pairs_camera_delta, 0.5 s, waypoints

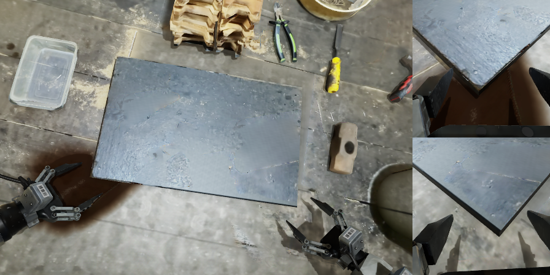R 235 182 644, -58 -54 60, 79 -56 25, 89. L -274 98 608, 63 -36 69, 61 78 -15, 89. Camera 699, 10 -20 -97

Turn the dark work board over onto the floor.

R: position x=-6 y=-14 z=+29 rotation rx=+0.0 ry=+0.0 rz=+0.6 grip=+1 | L: position x=+1 y=-12 z=+30 rotation rx=-0.1 ry=+0.5 rz=+0.7 grip=+1
